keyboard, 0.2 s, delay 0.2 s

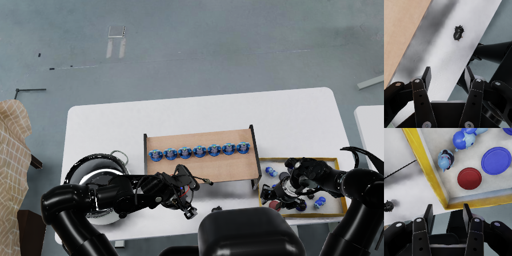R 257 1196 276, -25 96 -12, 92 19 -35, 48. L -36 1123 261, 33 94 6, 54 -14 -83, 56. Camera 1278, -2 90 44, 100 2 0

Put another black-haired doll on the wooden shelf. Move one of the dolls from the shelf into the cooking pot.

R> d27 f2 w3 q8 l1 L> d20 f18 s2 i3 e2 l1 x1
